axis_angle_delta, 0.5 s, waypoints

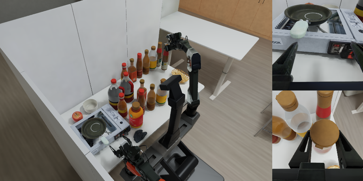R 445 -510 265, 79 -22 -58, -26 -96 0, 35. L 128 334 109, 99 -2 -12, -1 -100 7, 92. Camera -372 650 1154, 50 -49 -71, -70 -72 0

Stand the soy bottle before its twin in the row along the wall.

right position: 1.8 -3.1 -2.1; rotation: -0.06 -0.21 -0.98 8.7; gripper: 0.0
